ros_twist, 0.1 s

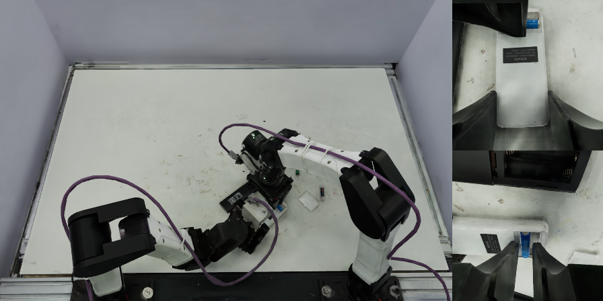R 233 -110 28, 0 4 -100, 68 -74 -3, 14. L 170 -53 19, 58 -67 -47, -75 -66 0, 54. Camera -153 26 947, 51 0 -86, -1 -100 0

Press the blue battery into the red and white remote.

right_twist: {linear: {x: 0.000, y: 0.000, z: 0.000}, angular: {x: 0.00, y: 0.00, z: 0.00}}
right_gripper: {position: 0.014}
left_twist: {linear: {x: 0.000, y: 0.000, z: 0.000}, angular: {x: 0.00, y: 0.00, z: 0.00}}
left_gripper: {position: 0.020}
